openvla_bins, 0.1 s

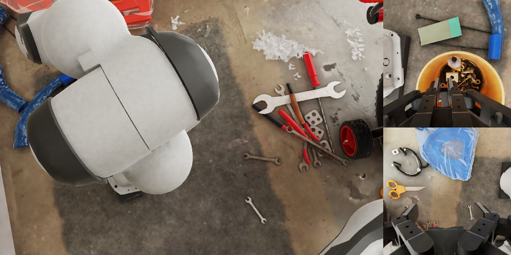R 367 250 712, -1 27 96, -92 39 -11, 85. L -250 -145 998, -3 50 86, -55 -73 41, 12. Camera 1072, 0 -25 -97

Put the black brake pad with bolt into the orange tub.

128 128 128 128 128 128 255 128 129 130 128 128 128 0
